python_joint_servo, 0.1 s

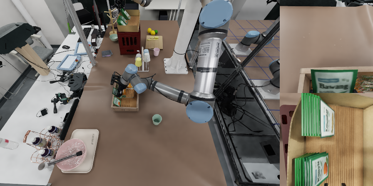R joints 79 -33 84 -159 136 85, 619 -411 447, -34 0 -94, -94 1 34, 24. L joints -62 -93 -103 -122 -110 -49, 592 539 188, 44 1 -90, 0 -100 -1, 65. Camera 382 1113 1013, 2 -57 -82, -100 -3 -1
right.servo_j([1.382, -0.578, 1.464, -2.770, 2.370, 1.482])
right.gripper.move(0.024)
left.servo_j([-1.080, -1.629, -1.797, -2.129, -1.918, -0.859])
left.gripper.move(0.065)

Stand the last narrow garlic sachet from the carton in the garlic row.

right.servo_j([1.386, -0.574, 1.463, -2.771, 2.367, 1.478])
right.gripper.move(0.025)
left.servo_j([-1.087, -1.626, -1.808, -2.119, -1.923, -0.854])
left.gripper.move(0.049)
